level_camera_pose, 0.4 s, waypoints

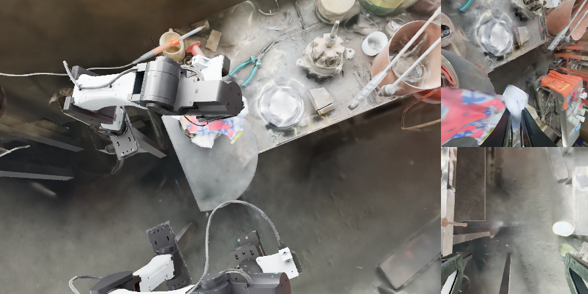R 105 773 -157, 46 87 18, 38 -1 -92, 98. L 40 718 187, 58 80 16, 80 -59 8, 11. Camera 1084, 0 99 13, 100 0 0
R526693211546587518538499408098 L510679297558580516580441508011

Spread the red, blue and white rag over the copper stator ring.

L510684301552584516582445516000
